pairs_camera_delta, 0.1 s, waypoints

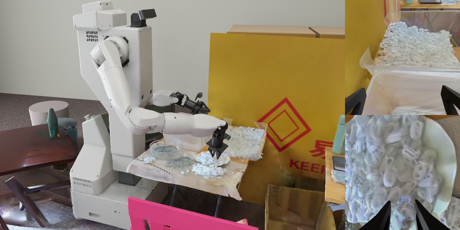R 239 228 1844, -2 79 61, 76 41 -51, 28. L 221 -13 2141, 88 45 -16, -33 33 -88, 89. Camera 902, 0 -94 -34

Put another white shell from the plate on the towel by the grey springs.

R: position x=+0 y=-3 z=+1 rotation rx=+0.5 ry=+1.8 rz=+1.1 grip=+1 | L: position x=+0 y=+0 z=+0
